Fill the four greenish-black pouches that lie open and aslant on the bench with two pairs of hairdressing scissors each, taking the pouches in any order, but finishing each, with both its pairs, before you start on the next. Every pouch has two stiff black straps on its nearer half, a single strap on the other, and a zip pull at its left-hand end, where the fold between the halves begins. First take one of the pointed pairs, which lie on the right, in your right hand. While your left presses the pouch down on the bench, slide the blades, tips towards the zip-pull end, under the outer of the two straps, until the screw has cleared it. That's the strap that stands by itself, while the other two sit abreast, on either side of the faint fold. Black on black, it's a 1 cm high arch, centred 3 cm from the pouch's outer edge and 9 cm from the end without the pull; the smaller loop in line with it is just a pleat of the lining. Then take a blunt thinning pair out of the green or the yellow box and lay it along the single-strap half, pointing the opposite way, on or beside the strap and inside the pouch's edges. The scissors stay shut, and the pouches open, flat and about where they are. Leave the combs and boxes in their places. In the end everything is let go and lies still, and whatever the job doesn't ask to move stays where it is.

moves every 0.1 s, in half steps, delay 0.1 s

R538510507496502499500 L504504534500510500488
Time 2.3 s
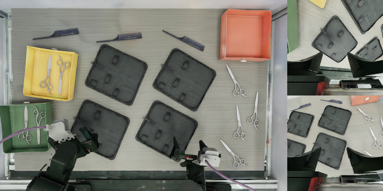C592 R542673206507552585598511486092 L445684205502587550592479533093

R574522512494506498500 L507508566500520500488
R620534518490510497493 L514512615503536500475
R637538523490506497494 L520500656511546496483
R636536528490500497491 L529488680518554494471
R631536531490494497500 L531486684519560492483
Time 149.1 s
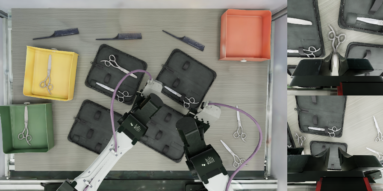C592 R547685225525583551590499457028 L501706236518590540593498463024

L498520496
L498516496
L498510496
L497488498
L498468499
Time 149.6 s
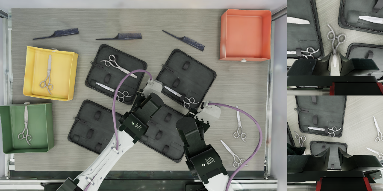C592 R547685225525583551590499457028 L501708236517591538593499462023

L498446499
L499426502
L496384502
L490356497500500497500
L437370471488500499500
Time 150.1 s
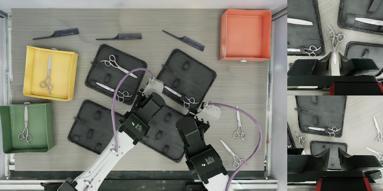C592 R547685225525583551590499457028 L501700236516591537593499462023

L385390448480500497500
L338422424471502498492
L314446423468502498492
R464500510 L316464424467506497490
R430502519 L328476421465510496495
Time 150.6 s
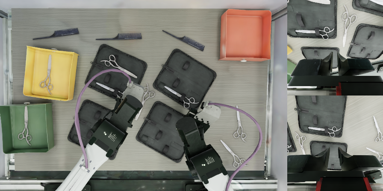C592 R547685225525583551590499457028 L476688226515596525594494466014

R382502534 L336480415464514494494
R350506535500498500500 L338478411465516493500
R342506536 L338478409465516493500
R345506536 L339476404463518492500
R364526531499506494500 L364510414468518493492
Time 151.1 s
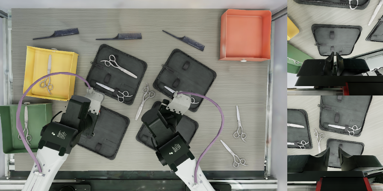C592 R516685235520583552593502462028 L444687214516599505593486467007

R378548526499506494500 L389546421472518491492
R433570508496506492500 L438568436479518491500
R473580499496508492500 L474570462489514491500
R505554494498508493500 L497542490500510490500
R510526497504506495500 L504522501502506491500
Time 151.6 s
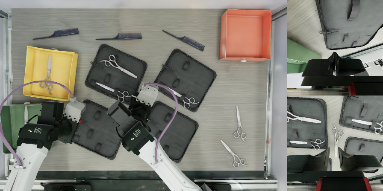C592 R499695238521584550592500462028 L430698204517598491591481464000

R511514499504504495500 L503506500501504493500
R513514500504504495500 L502498494498504493500
R511510499 L503498490496504492500
R511510499 L503496487495502493500
R510508497 L501496486495502493500
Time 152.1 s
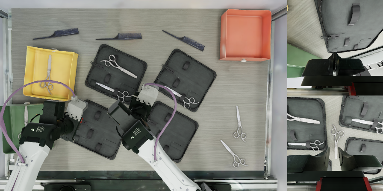C592 R500697238523583551592499460028 L430699205518598493590481462000

R506504499 L498498486495500496500
L497498488
L497496490
L499496494
L500496497
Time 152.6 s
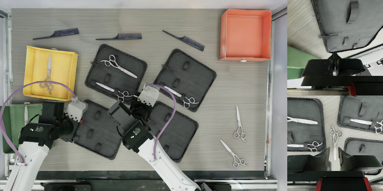C592 R500697239524582552591499459028 L430699204520598491590478462000

hold
hold
hold
hold
hold
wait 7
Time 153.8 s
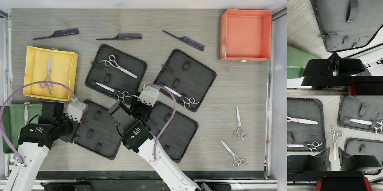C592 R500697239524582552591499459028 L430699203520598491590478462000

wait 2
R500518497499496502500
R498538499499494502500
R498546499499494502500
R491538505502494504500
R487530510503494505500
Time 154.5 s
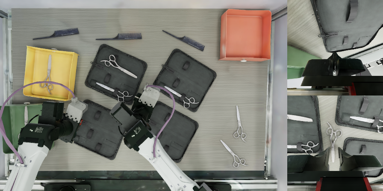C592 R502703237525582551592497460028 L430698203520598491590478462000

R488532509502494504500
R489526507
R491520505
R492516504
R495518503
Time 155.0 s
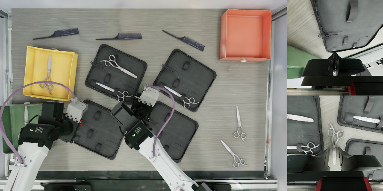C592 R501705238523582553592500461028 L430698203520598491590478462000

R496518502
R497518500
R497518500
R498518499
R500514497
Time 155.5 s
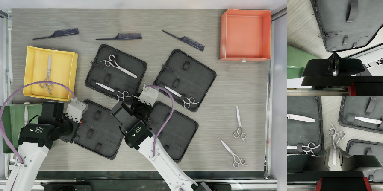C592 R500706238522582553593499462028 L430698203520598491590478462000

R498506499
R500506500
R498506499
R498508499
R498512499
R498512499497502500472
R500512500497502500472
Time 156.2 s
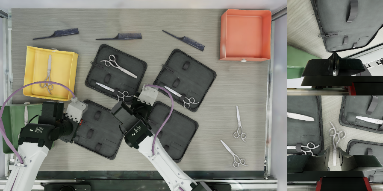C592 R500706239521582553593500463018 L430699203520598491590478462000

R502512497497502498482
R502512497497502500489
R502512497497502500489
R502512497497502500489
R502512497
R502512497
R502512497
R501512496
R501512496
R501512496
R502512497
R502512497
R502494497
R502476497
R502442497
R502410497
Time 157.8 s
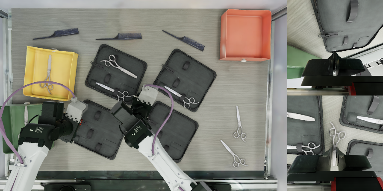C592 R500706238521582553593500463011 L430699203520598491590478462000

R505374504500500500490
R510348510504496501490
R543360526506474499490
R572376538508450499490
R601400556510432500490
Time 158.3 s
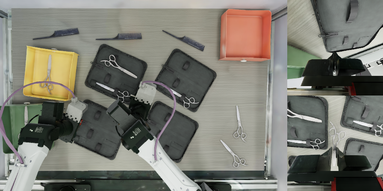C592 R501692239517585551596497472011 L430699203520598491590478462000

R608422577515420504490
R592440587517412508490
R575450589520404510490
R565448586521398512490
R563442585525396514490
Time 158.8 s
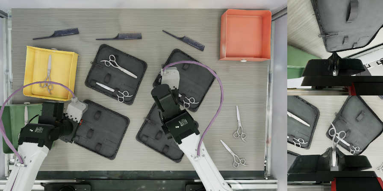C592 R525692251493587549599499515011 L430699203520598491590478462000

R564436583526396515490
R566438582525396514490
R563444585525396514490
R565462579520396513490
R555490550513412510490
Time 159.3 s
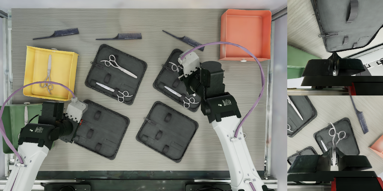C592 R543687269462582544577502563011 L430699203520598491590478462000

R542508528508428509490
R519522505504450508490
R507524501504466508490
R499520507505478509490
R502518514508486509490
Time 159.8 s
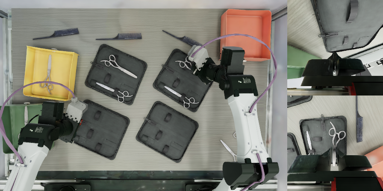C592 R551698272450582530556505582011 L430699203520598491590478462000

R499500514511490509490
R499484517511494509490
R499472514511496509490
R497470513509498507490
R496472512508498509490
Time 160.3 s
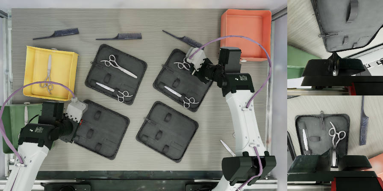C592 R552702273449581528553504584011 L430699203520598491590478462000

R497472510508498509490
R497472510507500508490
R498474509506500505490
R498476506506500502490
R498478506
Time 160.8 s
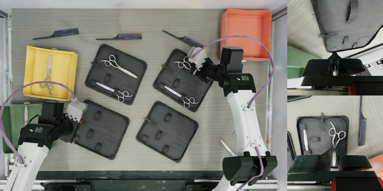C592 R551701273446579529553505585011 L430699203520598491590478462000

R498480506
R499480504
R499482504
R499482504
R499482504
R500488503
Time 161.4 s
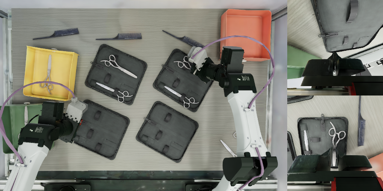C592 R551700274446578530553504585011 L430699203520598491590478462000

R499494502
hold
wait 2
R503516502500498500490
R509530505500494500490
R509538505
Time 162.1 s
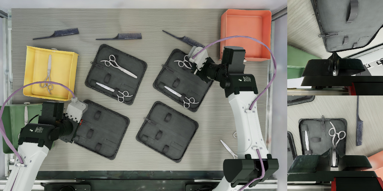C592 R551698274446578531553503585011 L430699203520598491590478462000

R508548503
R507552498494496501490
R507552495493498499490
R506554492492498501514
R506554489492498501500
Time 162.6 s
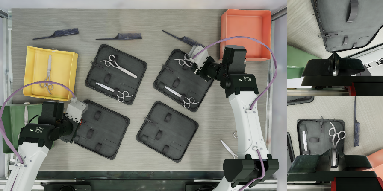C592 R551697276446577533551499586011 L430699203520598491590478462000

R506554489490498500500
R505556487489498501489
R507556485487498500488
R507548485487500500491
R504528488493500499500
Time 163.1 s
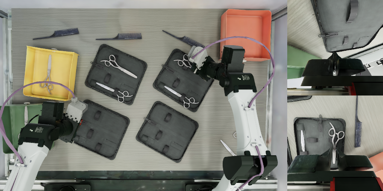C592 R552701276445577531551501586012 L430699203520598491590478462000

R500508490
R499502492
R499498492497500500511
R499494494497500500511
R499474494498500499508
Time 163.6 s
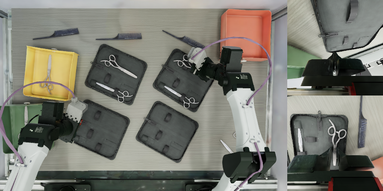C592 R552705275445578530550503586018 L430699203520598491590478462000

R500454497
R499426502
R499396507
R508356496508506499500
R516332477508510499500
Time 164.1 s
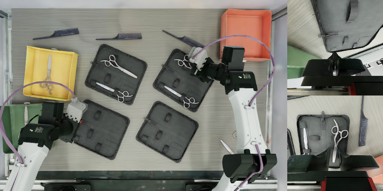C592 R552698274445579527550506586023 L430699203520598491590478462000

R549356437506532499509
R579380415508552499509
R606424387507568498514
R618452394511576496508
R619466410515578494512
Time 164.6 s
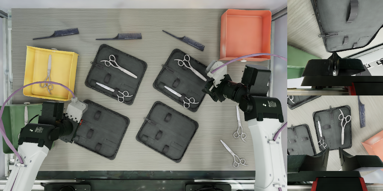C592 R565683251452580536570509571038 L430699203520598491590478462000

R618470414516578492508
R618468414517578491513
R620468408517580491508
R622468402515580491512
R623472398513578493507
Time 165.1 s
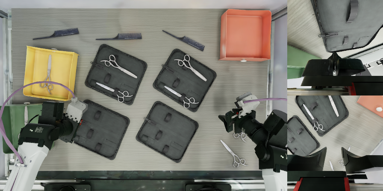C592 R583682228473580553593507537053 L430699203520598491590478462000

R624478397512578491512
R622486390509576492508
R594534416506560492508
R569578445505544494500
R539598480502524494500
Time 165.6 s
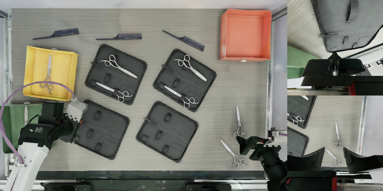C592 R604685203502579561599505490068 L430699203520598491590478462000

R529588505506514492500
R536536526513510487500
R540502534515508484500
R538482530514508485500
R532482525510508487500
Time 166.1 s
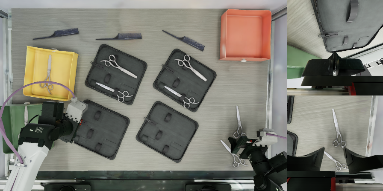C592 R603698202503580560599505489068 L430699203520598491590478462000

R526486518507508491500
R526488515506508492500
R522490514505508494500
R515492510504506495500
R509494507
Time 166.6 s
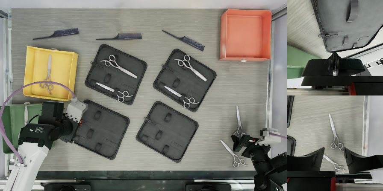C592 R606697203507578562599502486068 L430699203520598491590478462000

R506494505
R502496504
R500496503
R500496503
R500496503
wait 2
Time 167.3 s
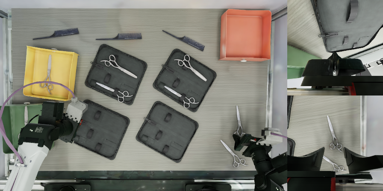C592 R607697204509577563599501485068 L430699203520598491590478462000

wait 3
R500520497
R502540497499502502500
R504550495
R502554491
R499548489
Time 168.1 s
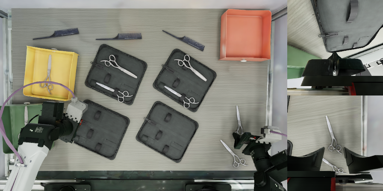C592 R608701204508578562599502484068 L430699203520598491590478462000

R499540494
R498530496
R498522493
R496516492
R493514489
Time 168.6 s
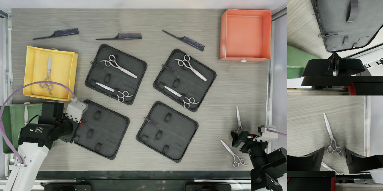C592 R609704205509577563599501484068 L430699203520598491590478462000

R493516487
R491516485
R491514485
R495508493
R498502496
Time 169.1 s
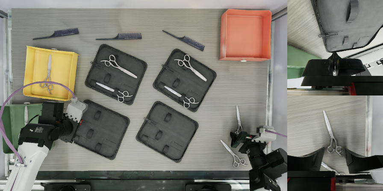C592 R608706204509577563599501484068 L430699203520598491590478462000

R498502496
R497502495
R495502496
R495504496
R495502496
R495502496
R495502496
R495502496
R495502496
R495502496
R497502498
R497502498
R497502498
R497502498
R497502498
R497502498
R497502498499500502460
R497502498499500502460
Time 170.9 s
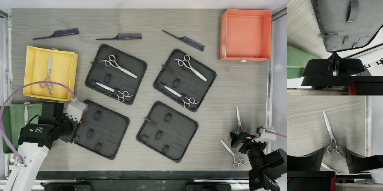C592 R608706204510577563599501483063 L430699203520598491590478462000

R497502498499500502460
R498502499499500502460
R498502499499500502460
R497502498499500502460
hold
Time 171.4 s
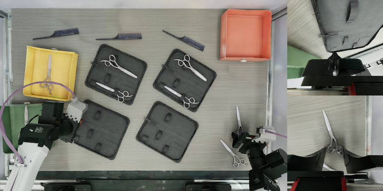C592 R608706204510577563599501484056 L430699203520598491590478462000

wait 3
R497488500 L498516499
R499474502 L497532498
R500446503 L495544496
R505422507 L495548496
R508384516508498493490 L496540502
R510356526514498488490 L496530505
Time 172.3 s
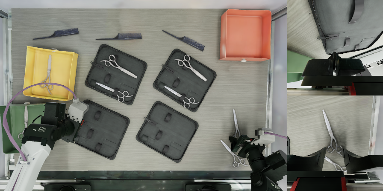C592 R605701200505582557598506483056 L430704202520598491590478462000

R472368516513488487490 L496522505
R433396501511480489490 L498520503
R392438482507474491490 L496522499
R379464474505472491490 L497522498
R378482468505474491490 L497522498
